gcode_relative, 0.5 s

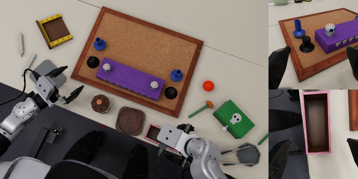R 204 -150 90, 4 36 -93, 100 -9 1, 81. L 268 214 94, 88 -42 -22, -43 -90 1, 80. Camera 147 -46 849, 21 8 -97, 37 -93 0

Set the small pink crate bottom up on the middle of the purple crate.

T1 G91 G1 X-2.7 Y-2.4 Z-6.6 A-0.2 B1.0 C3.1 S81.8
T2 G91 G1 X0.0 Y0.0 Z0.0 A0.0 B0.0 C0.0 S81.8
